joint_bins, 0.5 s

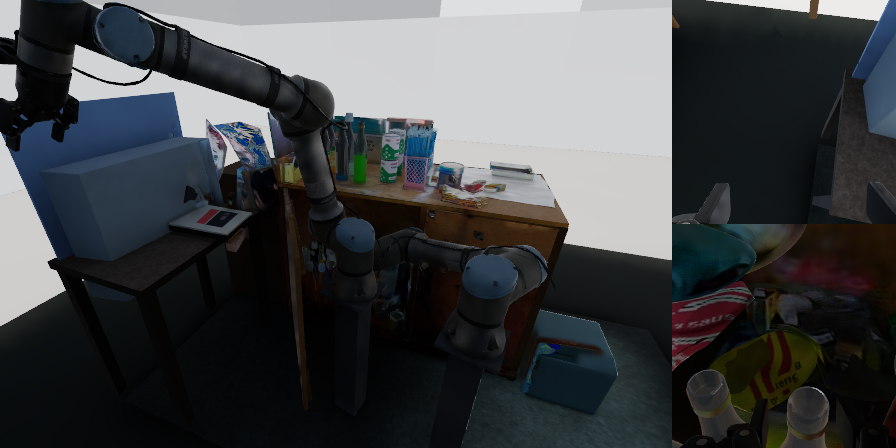R joints -22 -196 -28 7 55 24, 615 559 254, 80 38 -47, 43 -90 0, 49. L joints 68 -105 -55 -86 72 40, -538 649 1045, -23 46 -86, 92 40 -3, 88. Camera -753 -248 1201, 74 50 -45, 56 -83 0

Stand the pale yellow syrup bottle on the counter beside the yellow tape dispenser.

127 124 136 124 129 128 0 128 128 128 128 128 128 255
